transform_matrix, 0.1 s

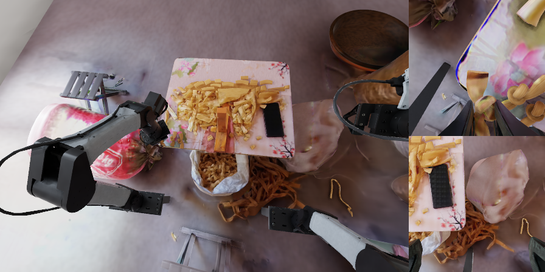R 271 -356 323, 49 -1 -87, -1 -100 1, 98. L 255 249 43, -2 0 -100, 57 -82 -1, 21. Camera 55 5 731, 32 9 -94, 11 -99 -5
right matrix: 0.873 -0.011 0.488 0.271 -0.005 -1.000 -0.013 -0.356 0.489 0.009 -0.872 0.323; gripper: 0.098
left matrix: 0.820 0.571 -0.023 0.255 0.572 -0.820 0.002 0.249 -0.018 -0.015 -1.000 0.043; gripper: 0.021

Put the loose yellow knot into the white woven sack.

left matrix: 0.820 0.572 -0.021 0.254 0.572 -0.820 0.001 0.249 -0.016 -0.013 -1.000 0.051; gripper: 0.017
